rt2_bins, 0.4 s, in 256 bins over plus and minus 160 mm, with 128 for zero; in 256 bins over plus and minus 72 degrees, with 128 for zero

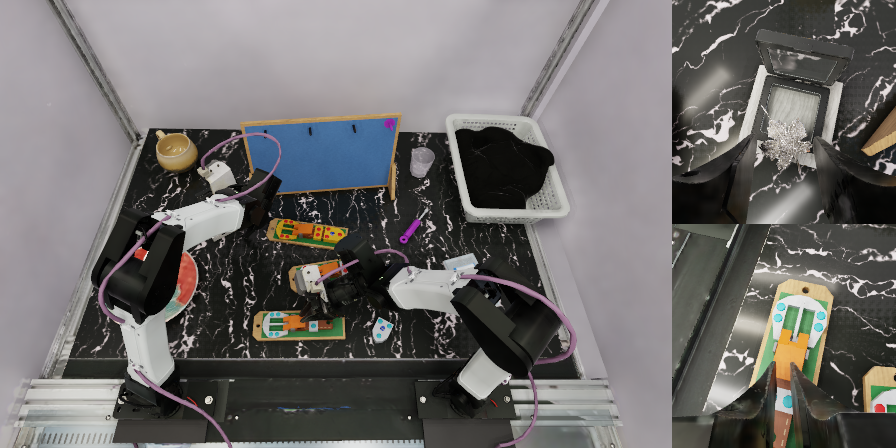R 162 29 69, -26 87 -42, 96 29 0, 8. L 422 239 78, 57 65 -51, 74 -67 -3, 44. Camera -124 -21 889, 54 -2 -84, 0 -100 2

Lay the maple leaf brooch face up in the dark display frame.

0 128 128 128 128 128 128 231 136 133 115 128 128 128 156
